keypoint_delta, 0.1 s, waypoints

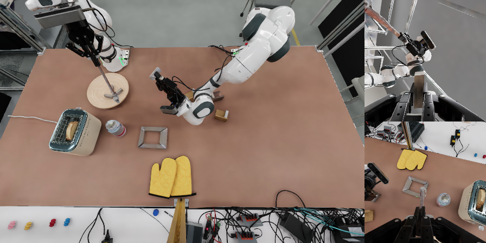R -341 442 414, 15 87 -47, -95 0 -31, 8. L -122 525 418, -58 -74 34, 64 -67 -38, 17. Camera 931, -1 94 35, 100 1 0

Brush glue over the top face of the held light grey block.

R550458572505472460525463456 L500500500490511507512489494
